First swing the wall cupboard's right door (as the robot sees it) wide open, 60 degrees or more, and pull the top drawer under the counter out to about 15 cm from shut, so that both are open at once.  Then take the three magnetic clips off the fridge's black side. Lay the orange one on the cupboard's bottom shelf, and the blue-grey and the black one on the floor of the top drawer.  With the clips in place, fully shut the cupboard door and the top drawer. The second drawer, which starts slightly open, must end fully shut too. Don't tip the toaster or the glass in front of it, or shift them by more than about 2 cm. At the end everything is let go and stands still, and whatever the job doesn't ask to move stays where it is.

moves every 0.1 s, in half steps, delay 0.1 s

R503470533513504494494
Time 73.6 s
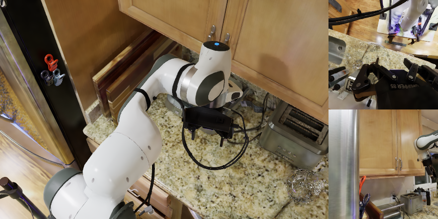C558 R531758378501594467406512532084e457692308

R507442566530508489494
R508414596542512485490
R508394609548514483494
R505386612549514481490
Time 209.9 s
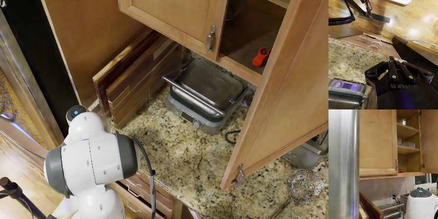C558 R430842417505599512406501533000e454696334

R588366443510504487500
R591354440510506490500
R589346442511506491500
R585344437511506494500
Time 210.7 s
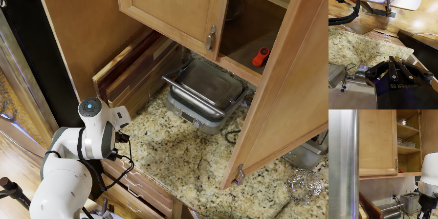C558 R455804406511598519408503539000e441699282

R571362425507506499500e498578366
R574362426509504498500
R575362425508504497500
R579366419508504494500
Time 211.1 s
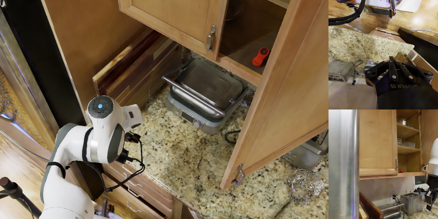C558 R466784398510597523409500542000e440709264

R582368414508504494500
R586372409509504493500
R586374406509504493500
R585378399508504491500e491568443
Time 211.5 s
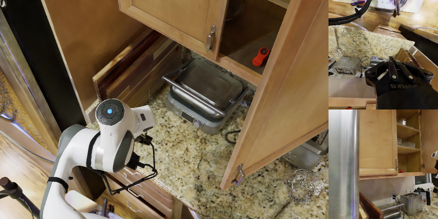C558 R477766387512595529410498543000e437719253

R583382395508504491500e496564450
R583384393511504491500
R582388391511504491500
R584390387511502491500
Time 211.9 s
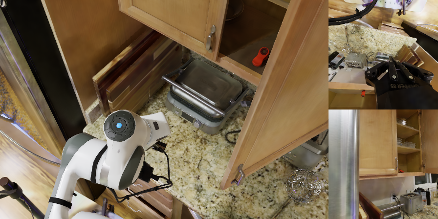C558 R488748374516592535410499544000e436728246

R584392384509502493500
R584392384509504493500
R585394386509504493500
R585394386508504494500e526510487
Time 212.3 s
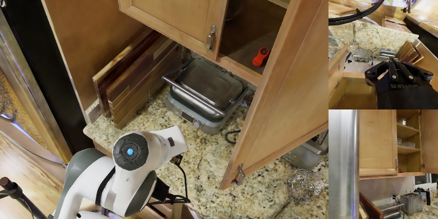C558 R498734362519589542410499543000e434734243

R585396386508504494500e532500489
R585396389508502494500
R585396391508502494500
R596402395509498495500
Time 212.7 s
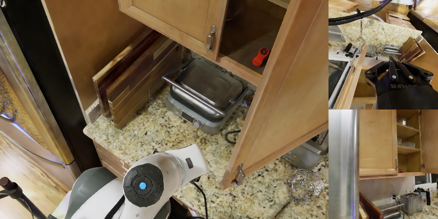C558 R511716344524584549410500544000e436737241

R605408401511496494500
R608430417510494497500
R608448434509492498500
R606462446506492498500
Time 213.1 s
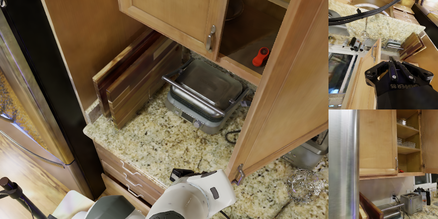C558 R523703330527577558409500542000e441737239

R584474464502494499500
R587476471503494498500e570482501
R592478478503494498500e569482504
R596480480506494498500
